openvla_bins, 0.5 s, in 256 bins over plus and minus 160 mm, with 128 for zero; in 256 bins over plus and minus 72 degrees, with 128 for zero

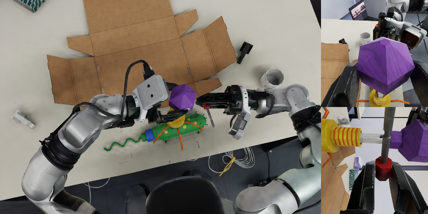R 92 -13 746, -100 2 0, 0 -28 -96, 14. L 41 -16 682, 88 -13 45, 29 91 -30, 52. Camera 933, 0 -27 -96

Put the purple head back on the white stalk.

128 128 128 128 128 128 0 130 127 129 128 129 128 36
